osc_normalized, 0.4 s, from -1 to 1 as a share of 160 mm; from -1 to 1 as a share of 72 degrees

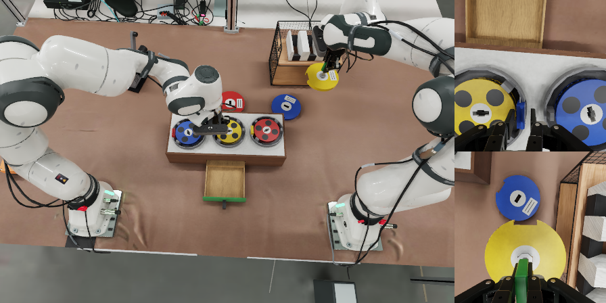R 530 -393 233, 0 0 -100, 99 15 0, 14. L 271 58 139, 1 0 -100, -10 100 0, 26. Camera -248 -16 1116, 40 1 -92, 5 -100 1

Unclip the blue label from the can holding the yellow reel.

[0.000, 0.000, 0.000, 0.000, 0.000, 0.000, 1.00, -0.002, 0.002, 0.003, 0.000, 0.000, 0.000, 0.41]
